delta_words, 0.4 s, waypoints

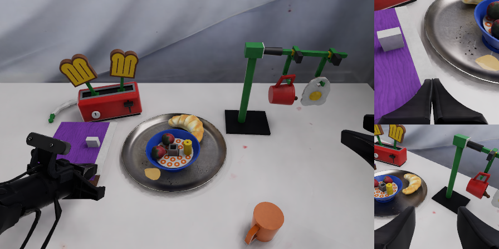R 242 250 250, -48 32 81, 84 -10 53, 41. L -209 429 323, 31 57 76, 93 -1 -37, 0. Camera 497, -1 68 73, 100 1 0

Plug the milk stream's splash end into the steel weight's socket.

R open 1 L left 8 up 25 near 5 ccw 1 open 27
